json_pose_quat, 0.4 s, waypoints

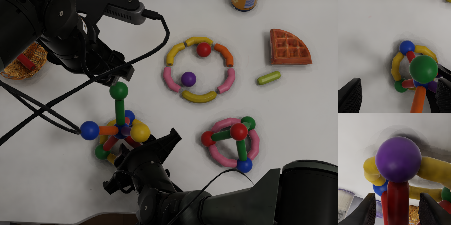R 220 82 50, 68 30 -67, -59 77 -25, 36. L 297 134 215, 12 -10 -99, -42 -91 4, 63. Camera -2 4 805, 36 1 -93, 2 -100 -1
{"right": {"position": [0.220, 0.082, 0.050], "rotation": [0.405, -0.341, 0.848, 0.015], "gripper": 0.036}, "left": {"position": [0.297, 0.134, 0.215], "rotation": [0.037, 0.974, -0.211, 0.071], "gripper": 0.063}}

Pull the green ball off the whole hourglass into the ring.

{"right": {"position": [0.220, 0.082, 0.049], "rotation": [0.406, -0.339, 0.849, 0.015], "gripper": 0.034}, "left": {"position": [0.278, 0.115, 0.216], "rotation": [0.030, 0.952, -0.287, 0.099], "gripper": 0.064}}
